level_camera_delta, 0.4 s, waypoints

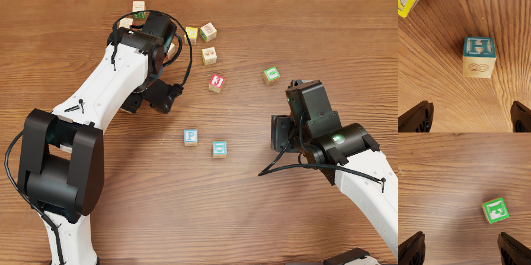R 187 779 266, -5 90 44, 100 5 1, 61. L -162 814 364, -37 91 16, -31 4 -95, 58. Camera 893, 0 95 31, 100 0 0

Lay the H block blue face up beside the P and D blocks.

R535501501514499494501 L501513498496503504501
